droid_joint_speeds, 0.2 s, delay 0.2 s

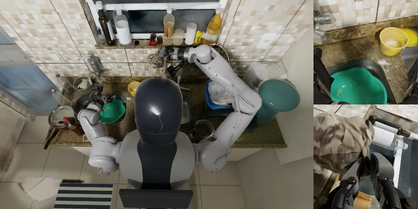R joints 40 -52 -18 -78 -89 -11 -38, 545 -14 455, 32 91 -25, -16 31 94, 11. L joints 84 -86 -123 -126 50 -33 -62, 453 339 202, 92 -28 -27, -28 -96 3, 121. Camera -178 -21 1135, 49 3 -87, 2 -100 -2

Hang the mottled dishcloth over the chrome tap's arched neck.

[-0.06, 0.17, -0.06, 0.09, -0.11, 0.17, -0.30, 1.00, 0.00, 0.00, 0.00, 0.00, 0.00, 0.00, 0.00, 0.00]
